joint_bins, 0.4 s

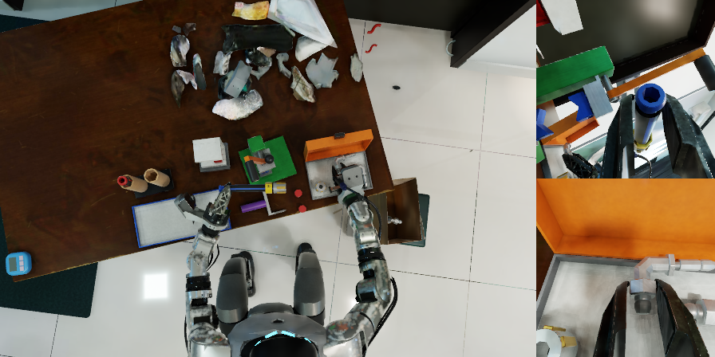R joints -30 -39 24 32 43 9 9, 402 -200 27, 86 21 -47, 22 -97 -3, 19. L joints -14 11 3 16 -88 24 -40, 349 98 165, 80 -43 41, -43 7 90, 18. Camera 261 5 1189, 10 -1 -99, -5 -100 0

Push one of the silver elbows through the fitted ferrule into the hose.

109 80 159 106 83 104 195 0 128 128 128 128 128 128 128 0
